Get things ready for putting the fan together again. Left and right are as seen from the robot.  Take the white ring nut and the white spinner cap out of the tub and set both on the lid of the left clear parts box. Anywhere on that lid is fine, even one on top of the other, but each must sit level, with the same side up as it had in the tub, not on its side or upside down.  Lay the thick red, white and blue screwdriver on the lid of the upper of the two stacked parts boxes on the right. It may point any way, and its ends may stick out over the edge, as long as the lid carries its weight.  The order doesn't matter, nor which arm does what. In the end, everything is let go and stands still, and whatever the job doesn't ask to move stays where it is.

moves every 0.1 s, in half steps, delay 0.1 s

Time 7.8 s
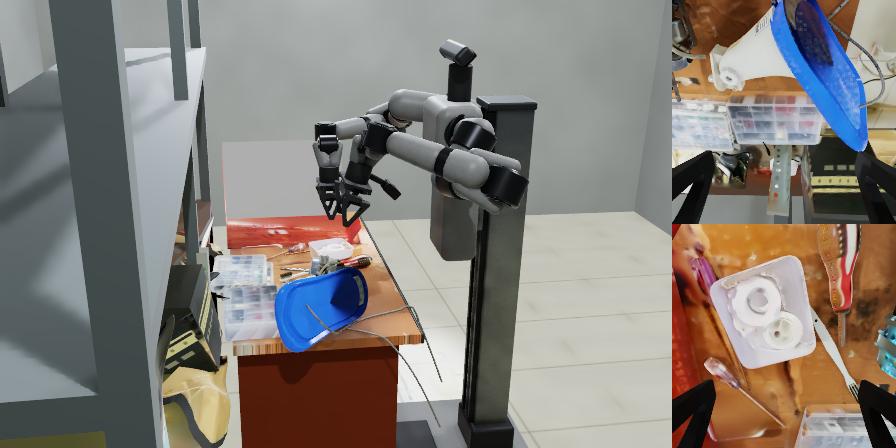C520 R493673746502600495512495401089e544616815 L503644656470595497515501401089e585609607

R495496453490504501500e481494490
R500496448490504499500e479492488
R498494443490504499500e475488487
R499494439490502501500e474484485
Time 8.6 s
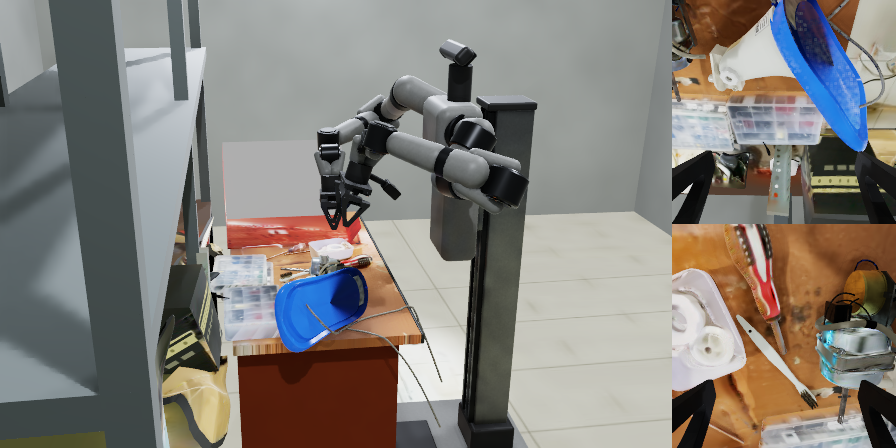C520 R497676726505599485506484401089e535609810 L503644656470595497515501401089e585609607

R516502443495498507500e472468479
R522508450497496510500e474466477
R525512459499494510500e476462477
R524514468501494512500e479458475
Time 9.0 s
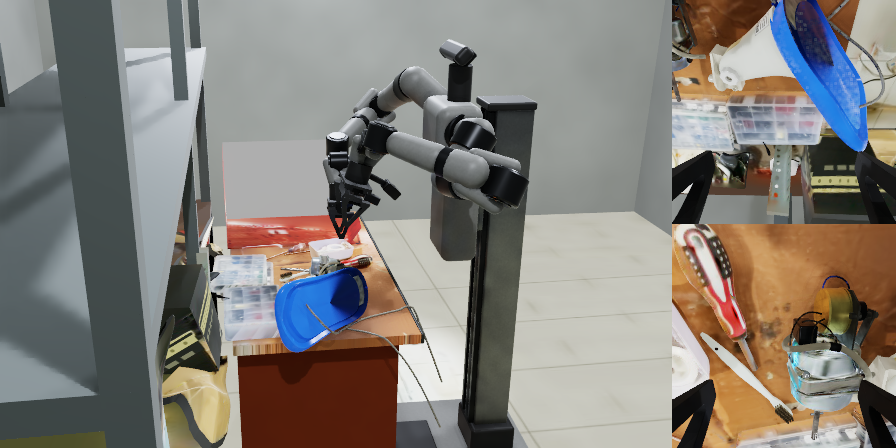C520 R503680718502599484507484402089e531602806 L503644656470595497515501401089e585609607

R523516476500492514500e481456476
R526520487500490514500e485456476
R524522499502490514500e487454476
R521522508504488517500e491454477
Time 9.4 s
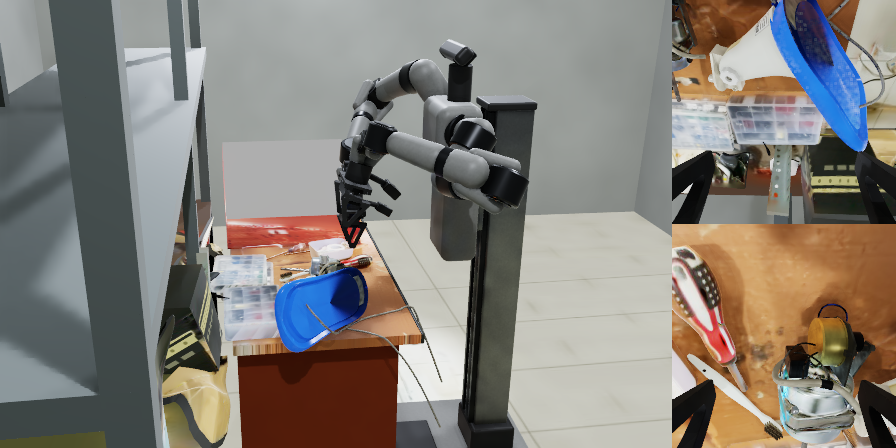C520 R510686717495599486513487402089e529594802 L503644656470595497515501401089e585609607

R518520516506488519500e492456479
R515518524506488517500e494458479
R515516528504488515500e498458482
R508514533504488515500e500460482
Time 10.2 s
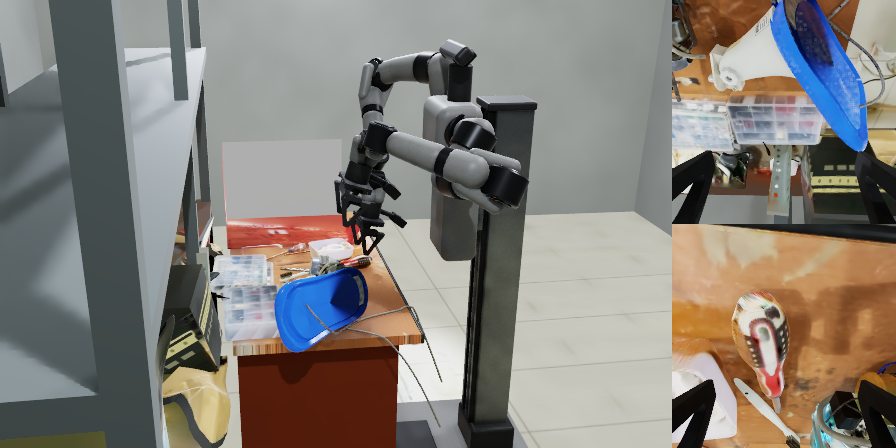C520 R516694732479597493526498404089e529580797 L503644656470595497515501401089e585609607

R502502514501492506500e499484490
R501500508502494504500e499490494
Re498496496
R501498494
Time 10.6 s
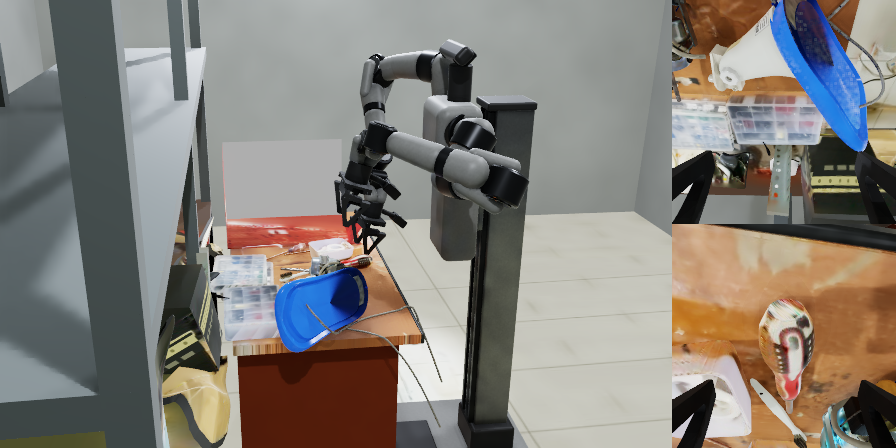C520 R516694735476597493529500404089e529577796 L503644656470595497515501401089e585609607

R503500494
R503500494
R502500496
hold
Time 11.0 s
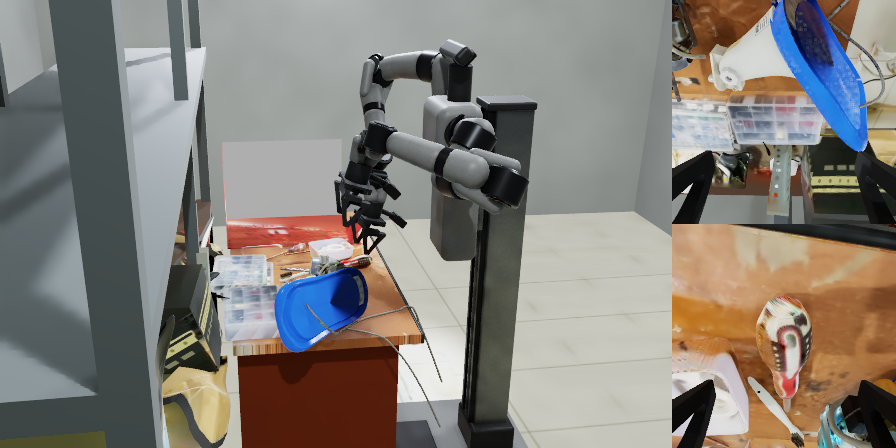C520 R516694734476597493530500405089e529577796 L503644656470595497515501401089e585609607

hold
R500506498500500500466
R496512498500498500466
R494518499500500500480
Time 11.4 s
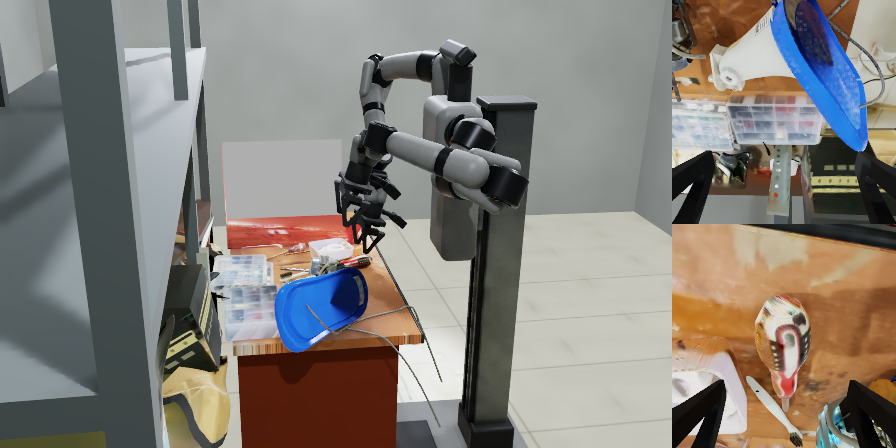C520 R516695734476597493531501405055e529579796 L503644656470595497515501401089e585609607

R498520498e504536521
R500518496e507540525
R499518512
R503518523504506498500
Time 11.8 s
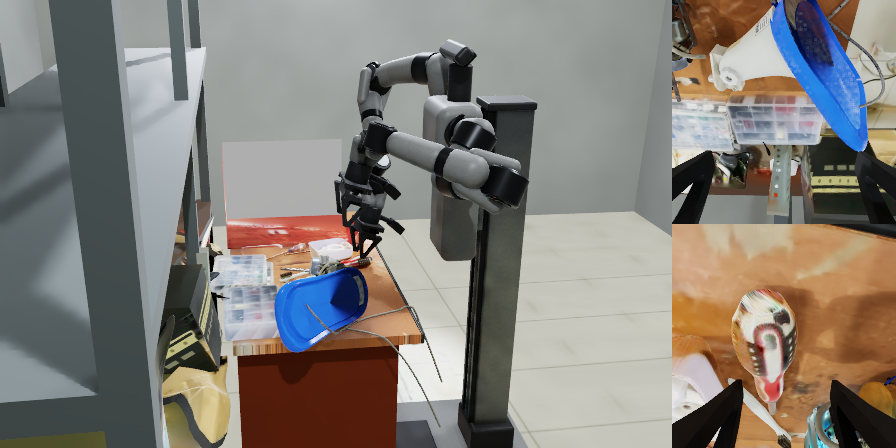C520 R516698731476596490532498405054e527584797 L503644656470595497515501401089e585609607

R496514518
R494512515e510520517
R495512511e512524519
R496512516502506500500
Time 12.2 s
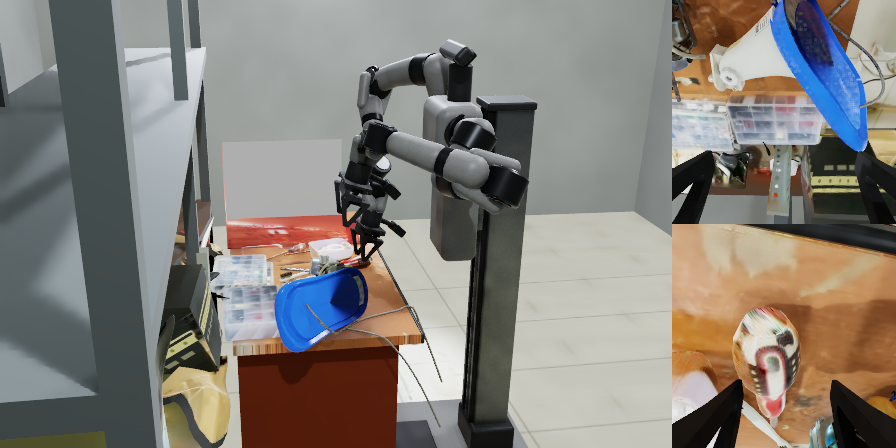C520 R515700731475596490533498405054e528587798 L503644656470595497515501401089e585609607

R500514518504506498500
R498512516504504498500
R498514516
R499512510e509516513
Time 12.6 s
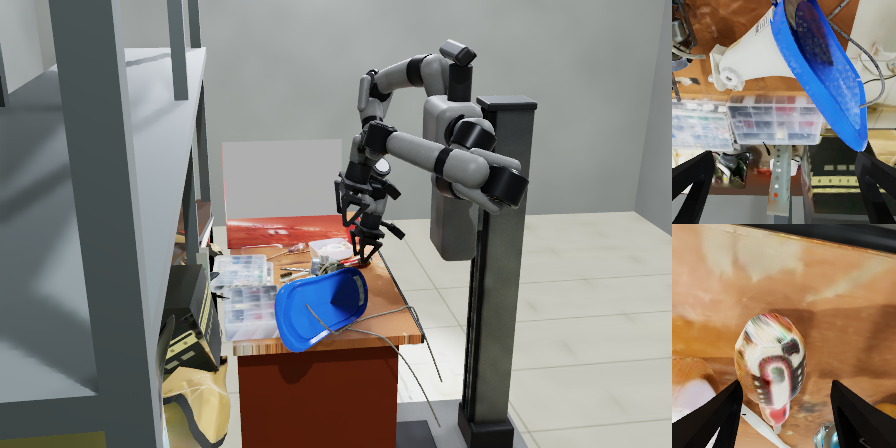C520 R515702732475596491532499405055e528589799 L503644656470595497515501401089e585609607

R499512508e509518513
R498512514
R498512520504506500500
R496510520504506500500
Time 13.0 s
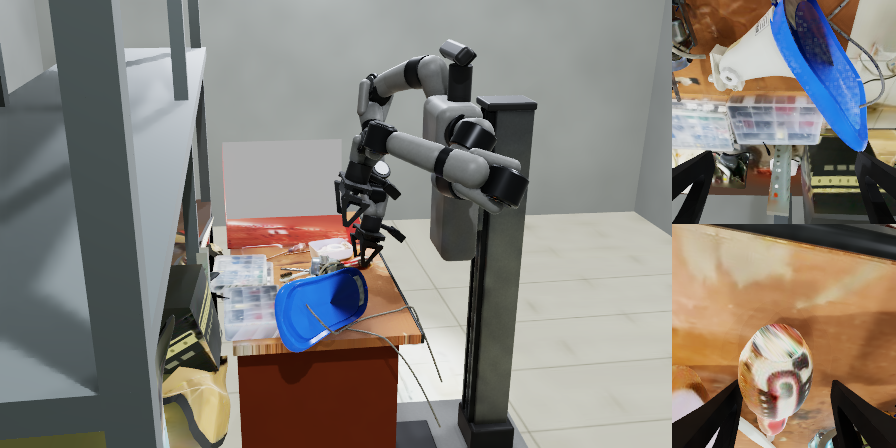C520 R516704731476596490533498406055e528592799 L503644656470595497515501401089e585609607

R494508519504506500500
R494504517
R494502515
R494502513
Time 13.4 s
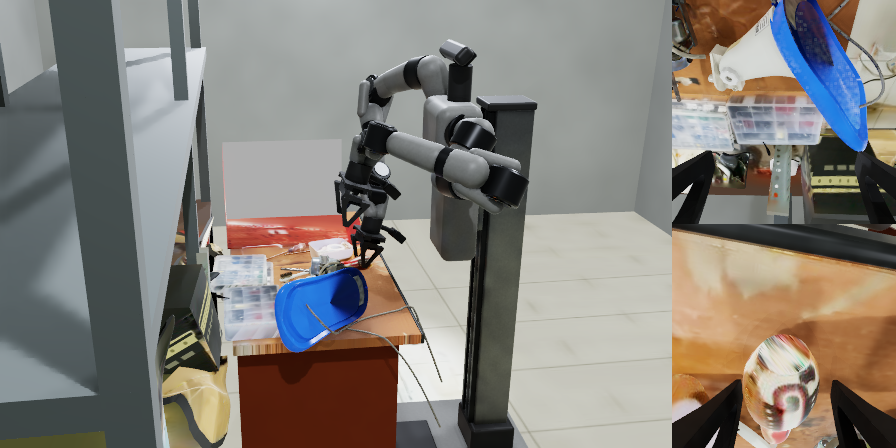C520 R516705731476597490533498406055e528593799 L503644656470595497515501401089e585609607

R494502515
R494500513
R497500512
R497500506
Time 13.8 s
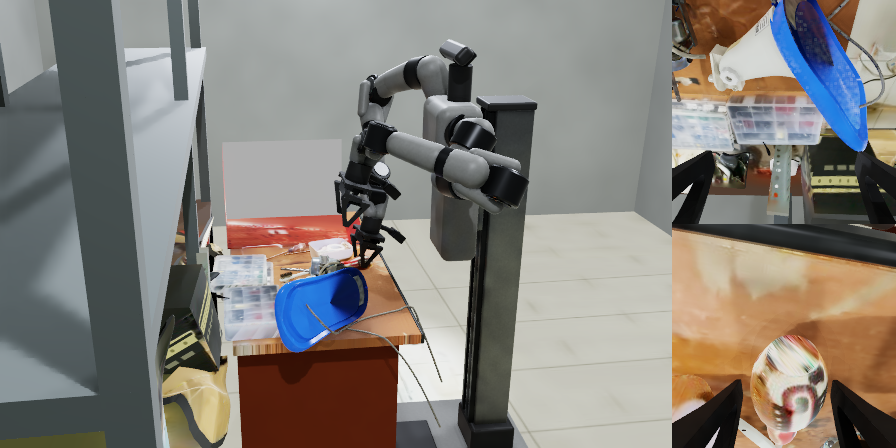C520 R515705733476597492531500405055e528593800 L503644656470595497515501401089e585609607

hold
hold
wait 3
R500500500500500500460
R500500500500500500460
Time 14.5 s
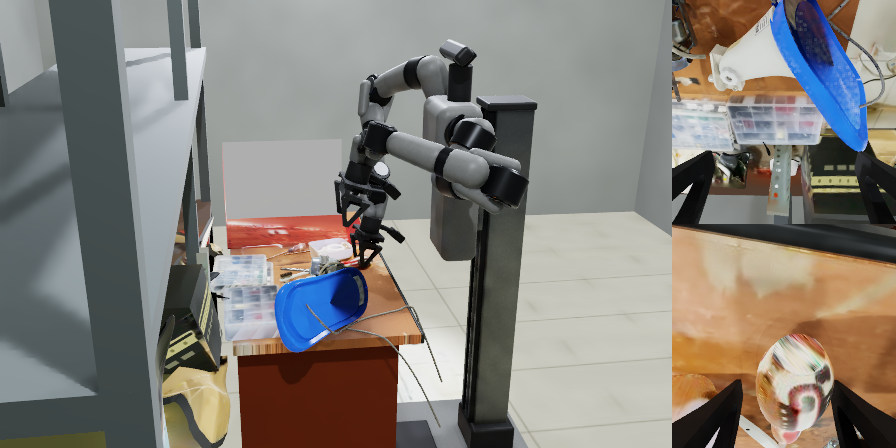C520 R515705733476597492531500405041e528592800 L503644656470595497515501401089e585609607

R500500500500500500460
R500500500500500500461
R500500500500500500461
R500500500500500500461
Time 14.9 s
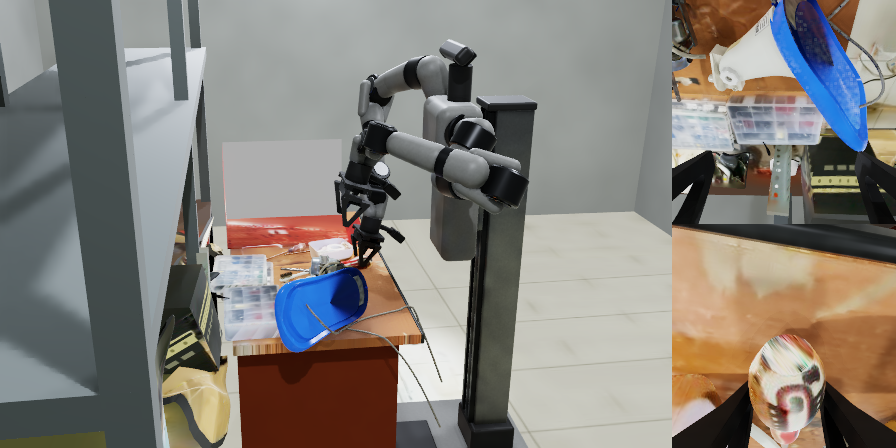C520 R515705733476597492531500405040e530590800 L503644656470595497515501401089e585609607

R500452500
R500404500
R496374496498482502490
R492378501500468502490
R488424499498478502490
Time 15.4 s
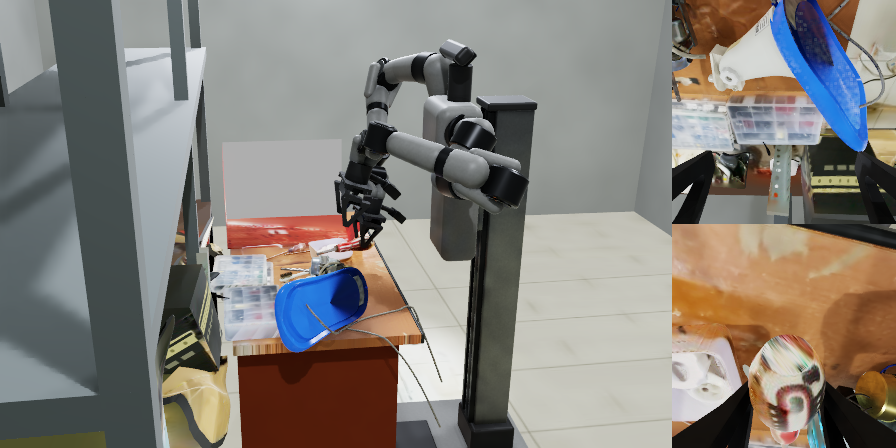C520 R515683734477597490542501409040e536578803 L503644656470595497515501401089e585609607

R491470493498494502490
R507500495
R509500495
R507500495
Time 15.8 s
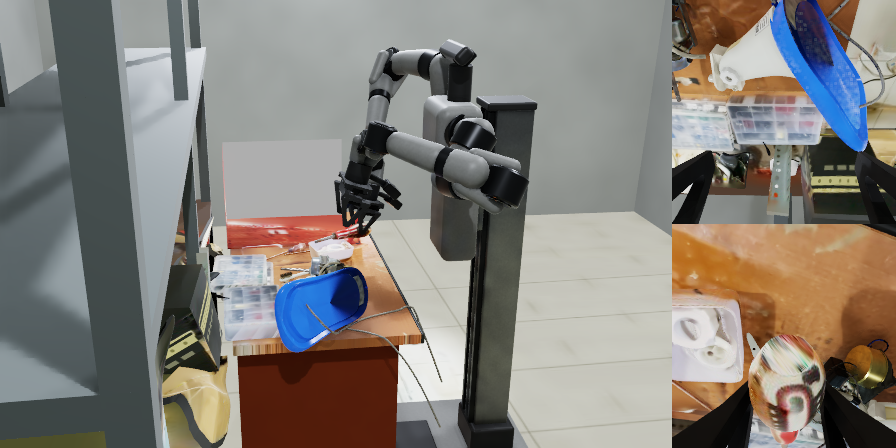C520 R514681733476597490543501410040e540574803 L503644656470595497515501401089e585609607

R505500494
R504500496
R504500496
R504500496
R502500496
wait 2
R494502499500498502490e498502500
R474508501502494504490e487506494
R443514502505488507490e471514489
R410520498507482511490e454522479
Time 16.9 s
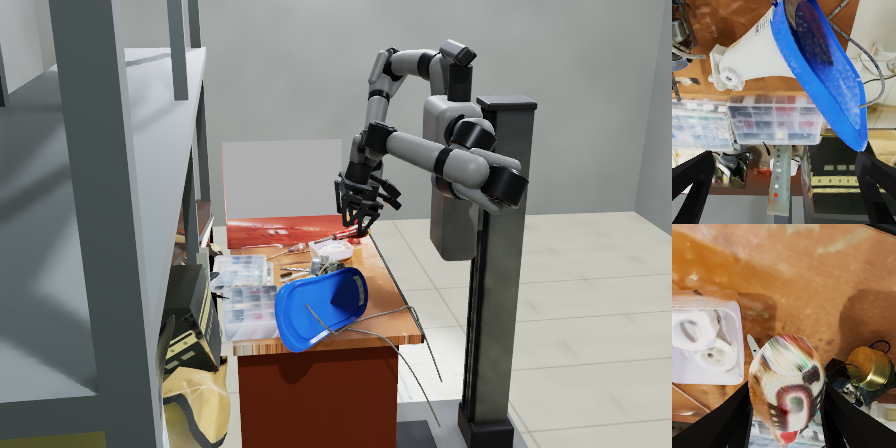C520 R506683735474596490546504411040e536576802 L503644656470595497515501401089e585609607

R393522488507480513490e443530471
R381522481507480511490e438538465
R367516469505480511490e434546458
R362512458503484510490e433550452
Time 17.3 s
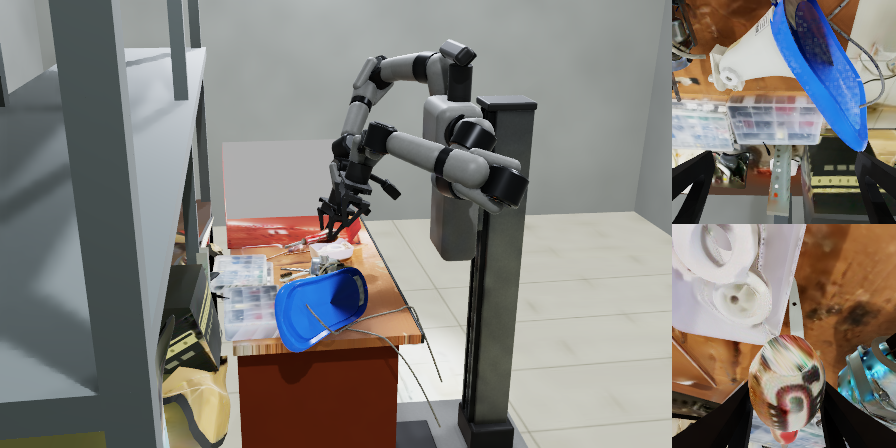C520 R484686733468595492555511417040e527581796 L503644656470595497515501401089e585609607

R366512453503488506490e436556446
R377510446500492502490e438560443
R388506443496498500490e446560440
R407508447494502495490e454558440
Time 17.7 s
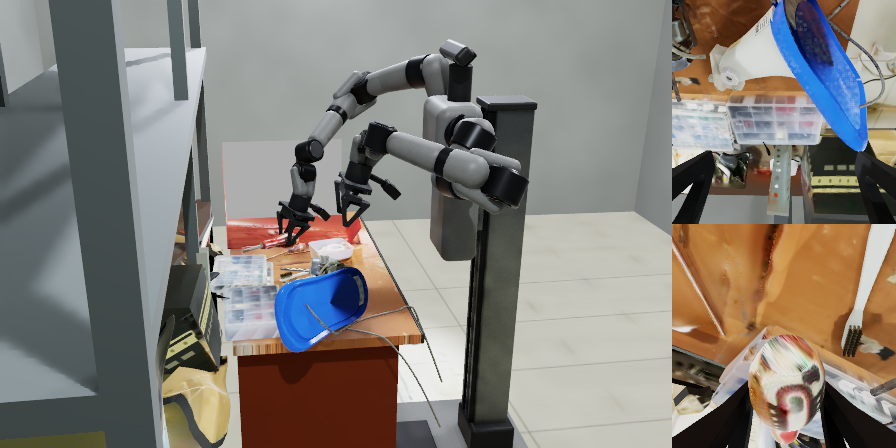C520 R457687727466594491557513419040e516592787 L503644656470595497515501401089e585609607

R427512451493504491490e462554441
R449514456493506487490e468550444
R466518462492508485490e476544449
R480518465492506485490e483536458
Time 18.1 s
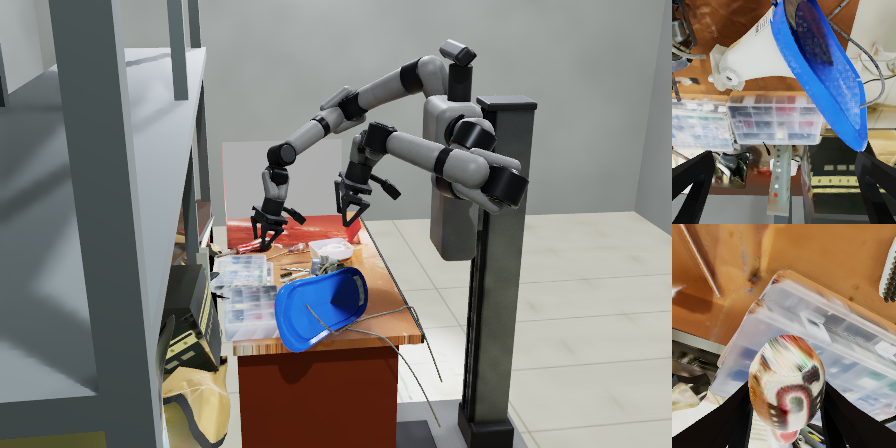C520 R444689721473596489552505415040e510601778 L503644656470595497515501401089e585609607

R491514473493504489490e488528466
R497508477495502493490e492516479
R500502482e495508487
R498498486
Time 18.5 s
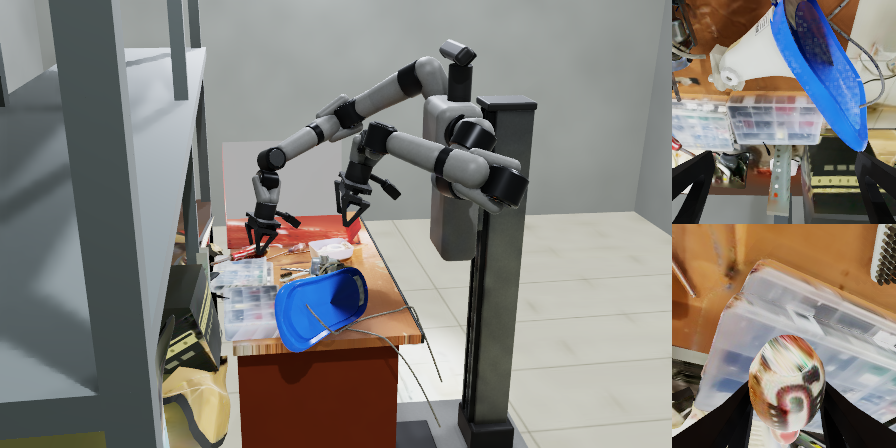C520 R443691720478597487550500413040e508605773 L503644656470595497515501401089e585609607

R499496488
R499496488
R499498488
R497498490
R499498490
R498498496
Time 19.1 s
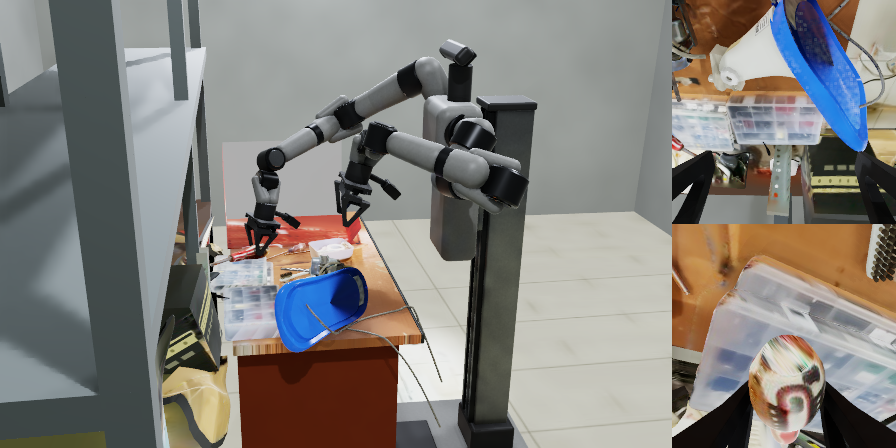C520 R443691718478597486550499414040e508605773 L503644656470595497515501401089e585609607

hold
R498502500
R498508500
R500510500
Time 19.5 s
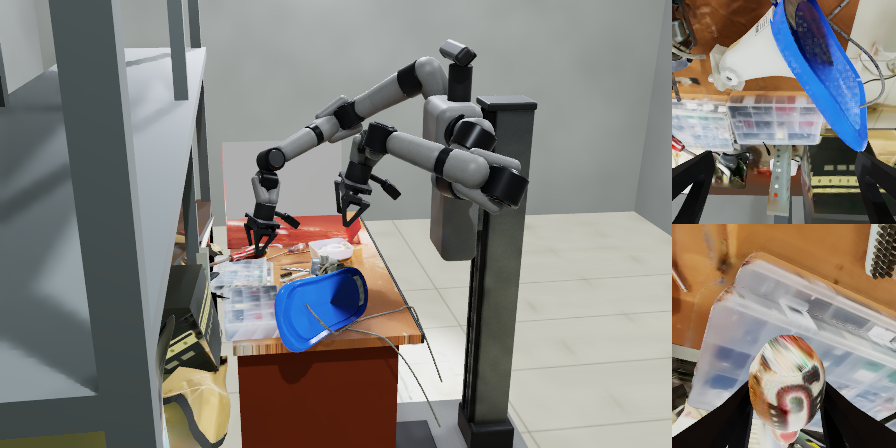C520 R442692718478597487550500414040e507605772 L503644656470595497515501401089e585609607

R502512498
R502510496
R502508498
R500508498
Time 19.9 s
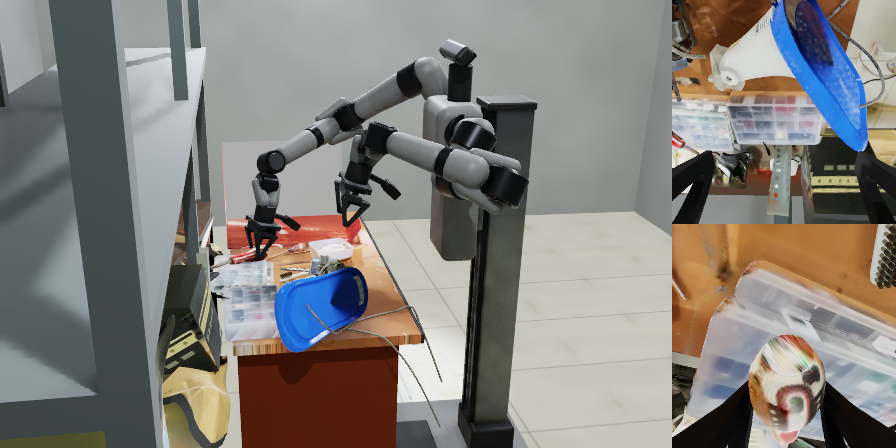C520 R443693718478597487551500414040e507606772 L503644656470595497515501401089e585609607

R500508498
R500510496
R500508496
R498508496
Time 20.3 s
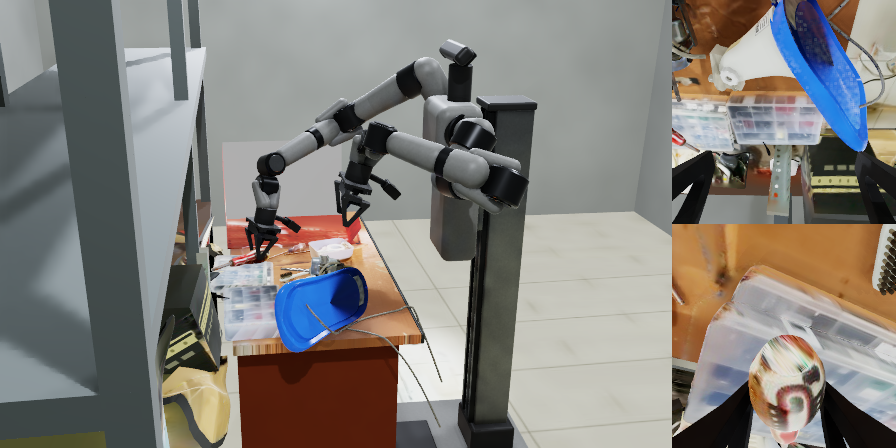C520 R443695719478597487551500414040e507607771 L503644656470595497515501401089e585609607

R500510496
R500500500
R500500500
hold
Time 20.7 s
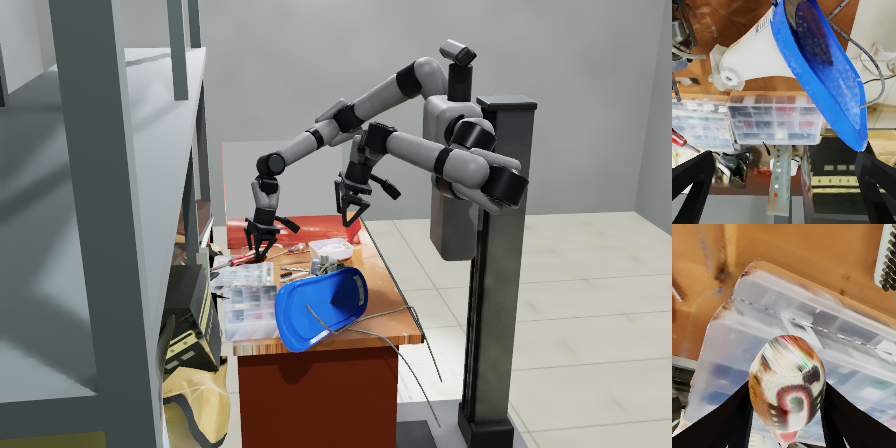C520 R442695718478597487551500414040e507607771 L503644656470595497515501401089e585609607

hold
R500498500500500500522
R500498500500500500522
R500456500500500500520
R500416500
R518388522509506491500
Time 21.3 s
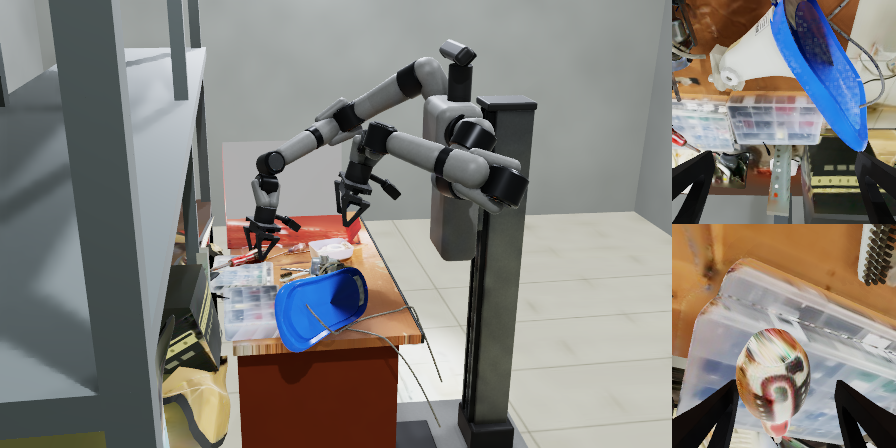C520 R444688713480597484552496415060e507603772 L503644656470595497515501401089e585609607

R533394562519516478500
R522440559516512486500
R498480538508506499500
R497508530506504501500
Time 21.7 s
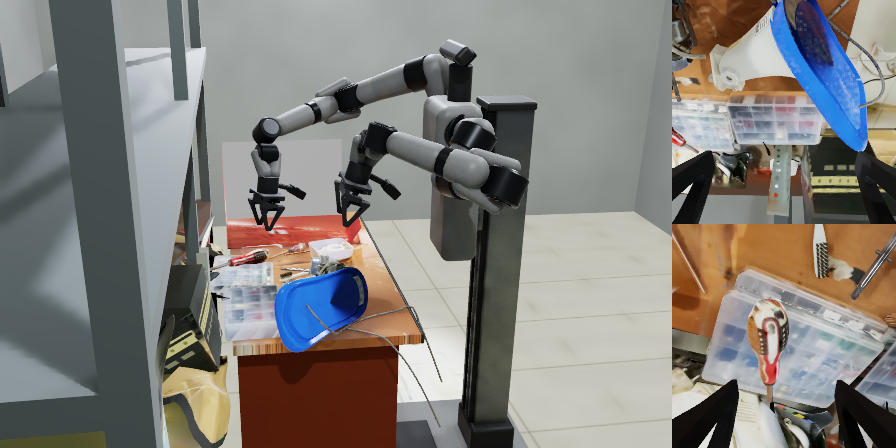C520 R449672717489599490548497412060e507593773 L503644656470595497515501401089e585609607

R499510528504504500500
R497506528504504500500
R495506530504504500500
R498504520
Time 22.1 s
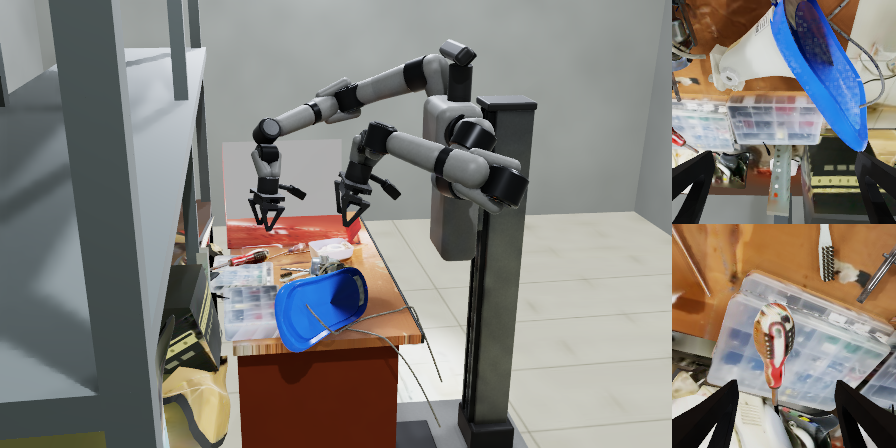C520 R449673720489599492547498412060e508593774 L503644656470595497515501401089e585609607

R499502508
R499502506
hold
hold
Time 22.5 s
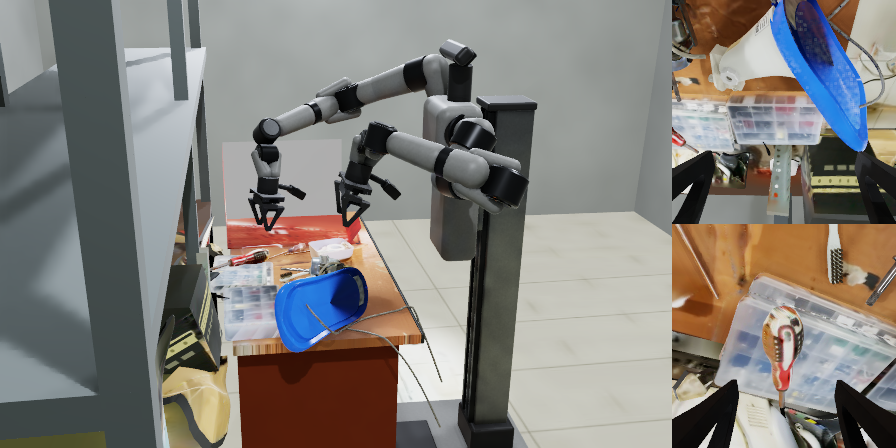C520 R449674721489599492546498411060e508593774 L503644656470595497515501401089e585609607

hold
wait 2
R504500500e500496500
R512504501502498500500e504490504
R525512507504496500500e509482509
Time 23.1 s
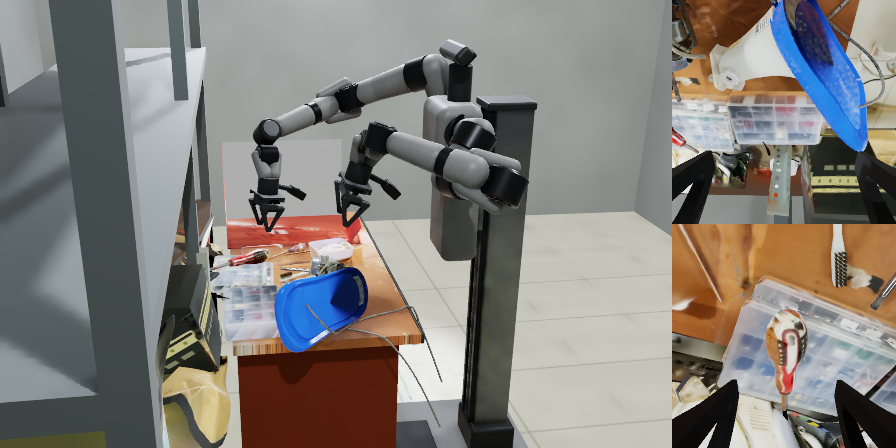C520 R450676723489599495547500411060e509592775 L503644656470595497515501401089e585609607

R537512508504494502500e513470514
R552520518504494500500e518462520
R565526534504496496500e524458523
R579530545503498494500e527456527
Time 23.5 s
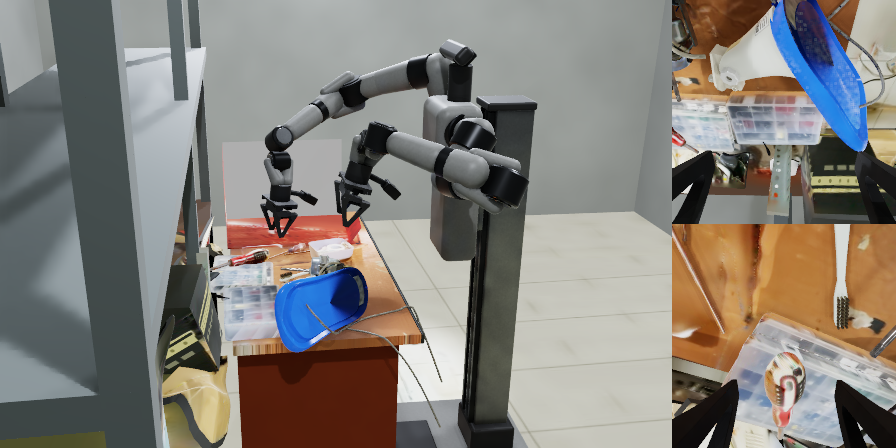C520 R460682727490599499550504414060e512587778 L503644656470595497515501401089e585609607

R590532557503502492500e533454530
R595532567501506490500e537454530
R599528572501510490500e537456528
R599522570499512490500e539458527
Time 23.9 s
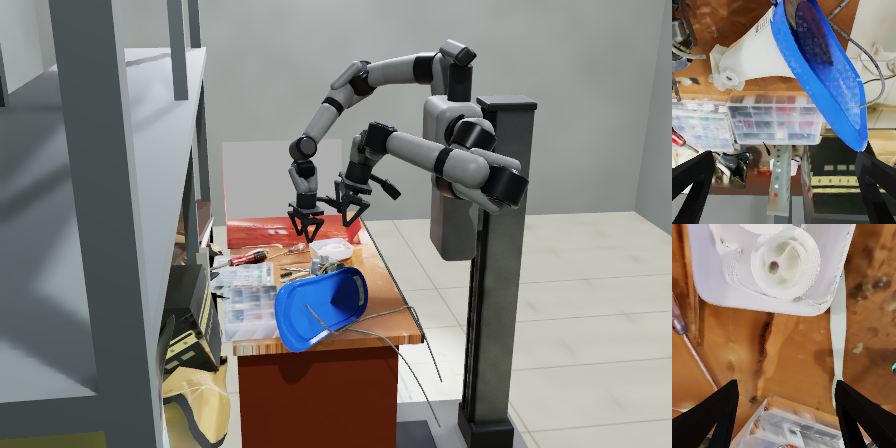C520 R481690742497600502548504412060e518579784 L503644656470595497515501401089e585609607

R592516561497512492500e536462524
R575508549499512494500e532470520
R558504535499512494500e524478515
R532500516496508496500e515486508
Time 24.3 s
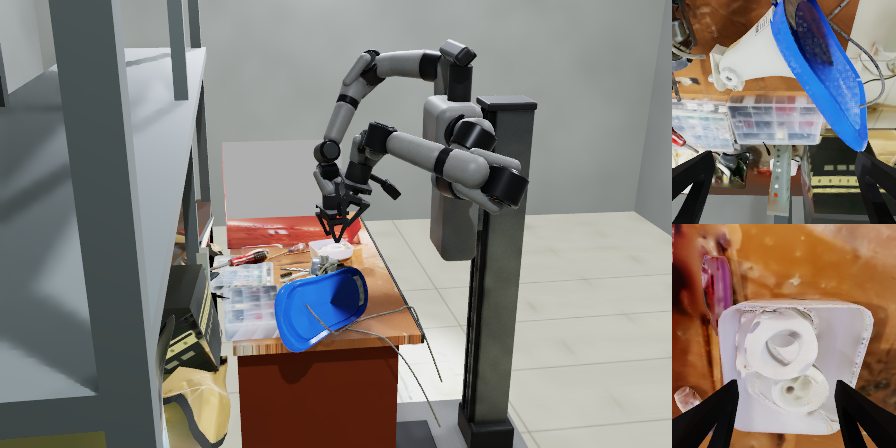C520 R498694754503600503541502409060e524573788 L503644656470595497515501401089e585609607

R510496503e506492503
R501496494
R501496492
R503498492
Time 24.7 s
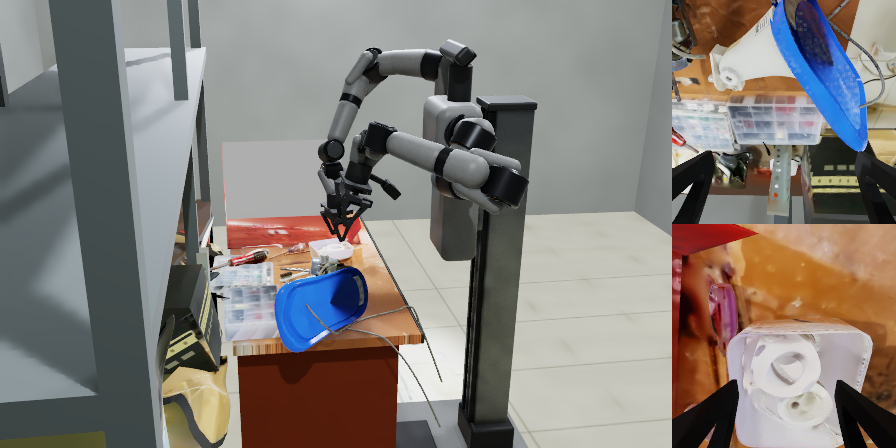C520 R499694754504600502540501408060e525572789 L503644656470595497515501401089e585609607

R501498494
R501498494
R500498496
hold
hold
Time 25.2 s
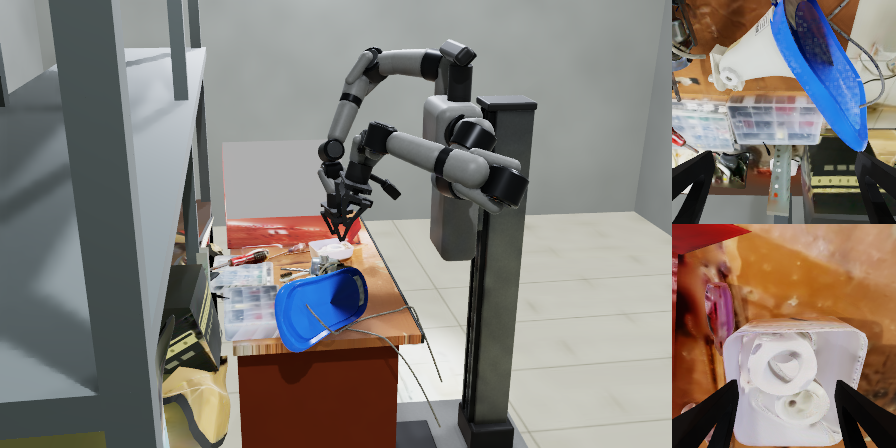C520 R499694754504600501539500408060e525572789 L503644656470595497515501401089e585609607

hold
R500504498
R500508498
R500510500
R502512498e500520514
R500514498e500522516
R498512504
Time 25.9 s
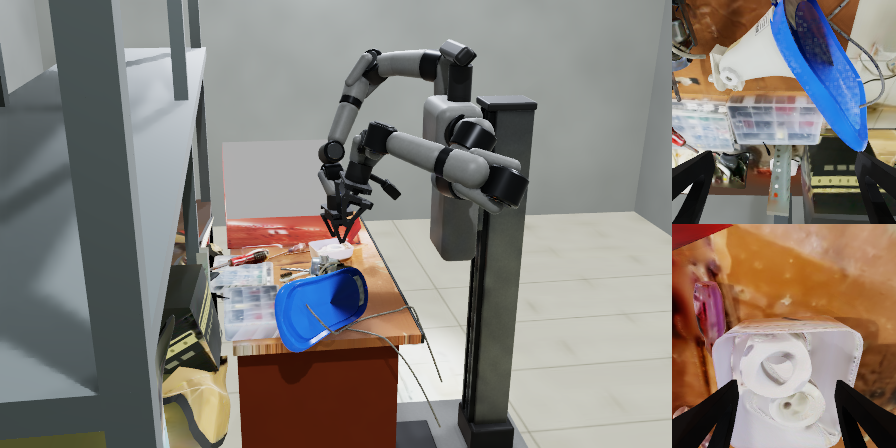C520 R499695752503600499539498408060e525574790 L503644656470595497515501401089e585609607

R501512508
R499510508
R495510507
R491512509
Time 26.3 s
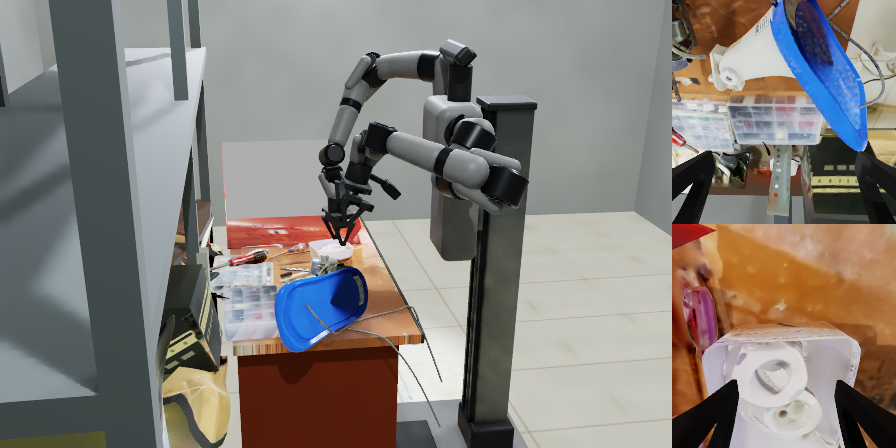C520 R500697752505600499539498408060e525576791 L503644656470595497515501401089e585609607

R489512507e499516508
R492510503e499516508
R493510507
R496512514
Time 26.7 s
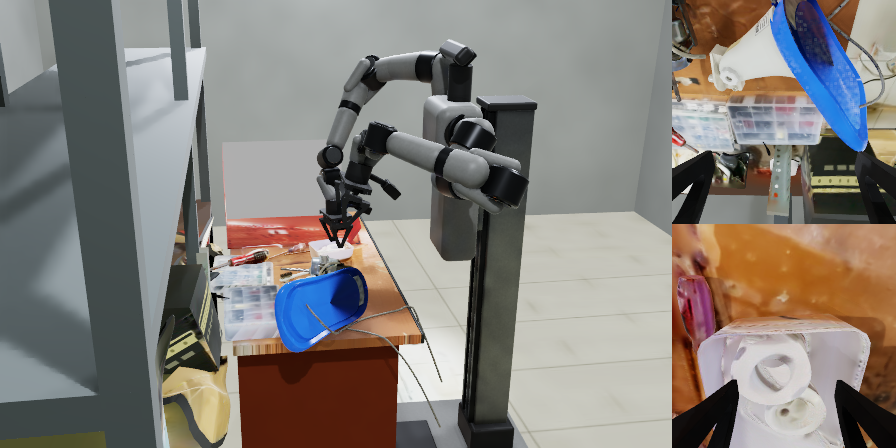C520 R499699752504600499539498408060e524578791 L503644656470595497515501401089e585609607

R495512509
R493512507
R494512503
R494512501
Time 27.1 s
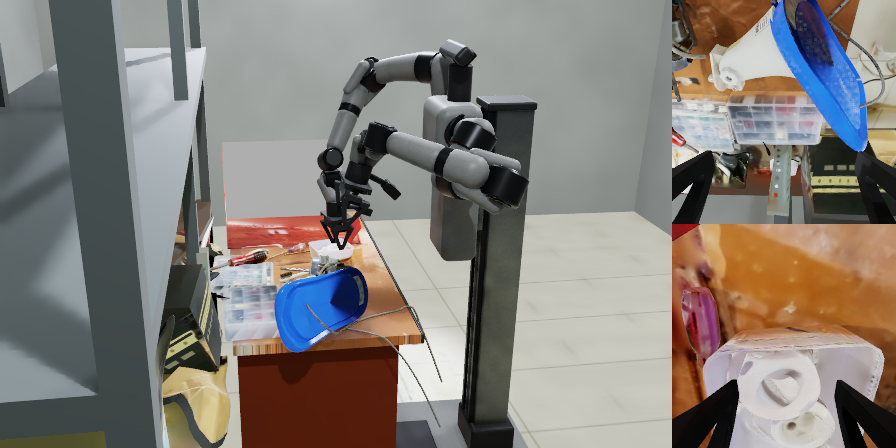C520 R499701754504600500538498408060e524580792 L503644656470595497515501401089e585609607

R494512499
R494512497
R493512495
R491512493
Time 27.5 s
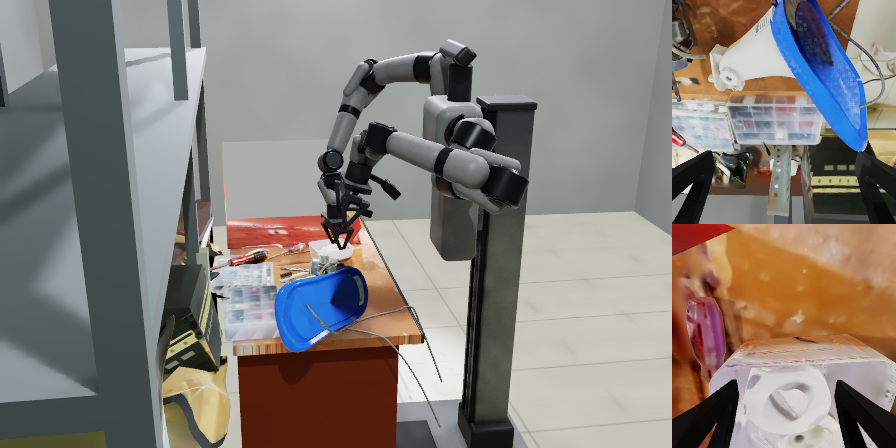C520 R500702755505600501537499407060e523581792 L503644656470595497515501401089e585609607

R491512491
R491512489
R491510487
R489506487
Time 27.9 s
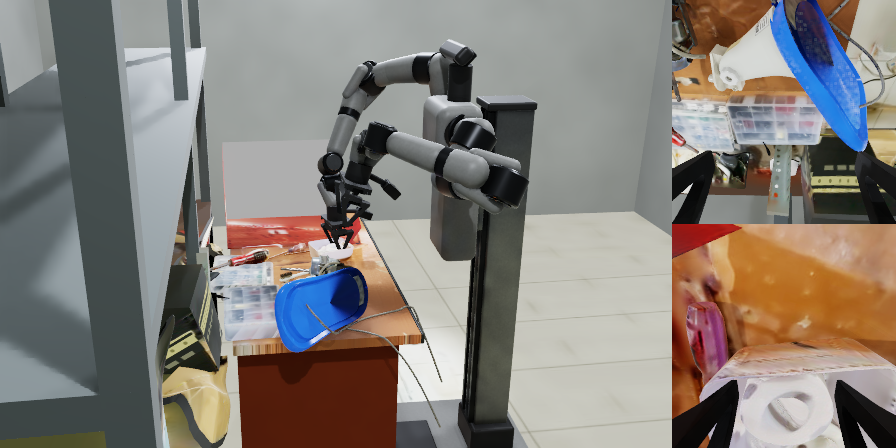C520 R499704756505600501537499407060e523582792 L503644656470595497515501401089e585609607

R491502487
R491502487
R491502487
R491502487
R495502491
